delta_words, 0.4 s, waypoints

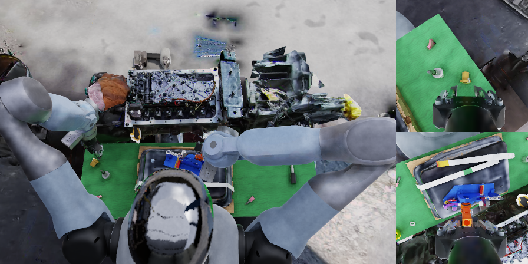R 33 1022 347, -13 94 30, -92 -22 31, 22. L -408 1194 389, -10 98 -15, -82 0 57, 42. Camera 1726, 1 92 38, 100 -1 0

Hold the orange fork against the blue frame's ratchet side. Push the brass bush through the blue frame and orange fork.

R right 0 tipaway 0 close 22 L left 7 down 28 near 9 tipnear 1 cw 2 close 1
